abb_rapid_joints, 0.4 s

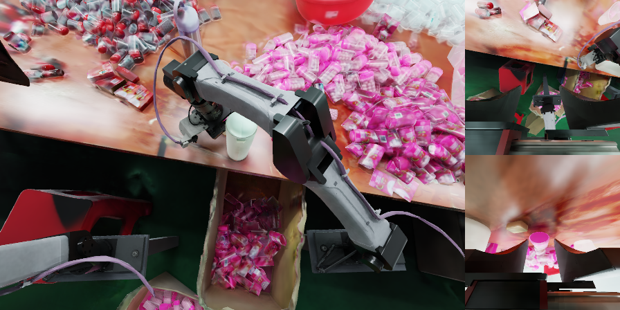R joints 48 153 138 -79 16 -78, 383 -8 15, 17 -23 -96, 80 60 0, 59. L joints 10 85 110 -87 6 10, 276 356 310, 48 -2 -88, -2 -100 1, 87. Camera 52 1 558, 34 -2 -94, -3 -100 1
T_ROB_R: MoveAbsJ [48.3,152.5,138.2,-79.2,16.4,-78.1], vmax, fine, tool0;
T_ROB_R: g_MoveTo 58.6;
T_ROB_L: MoveAbsJ [10.3,85.2,109.9,-86.8,6.1,10.4], vmax, fine, tool0;
T_ROB_L: g_MoveTo 87.0;

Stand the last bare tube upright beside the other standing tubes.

T_ROB_R: MoveAbsJ [48.3,152.5,138.2,-79.2,16.7,-77.8], vmax, fine, tool0;
T_ROB_R: g_MoveTo 55.2;
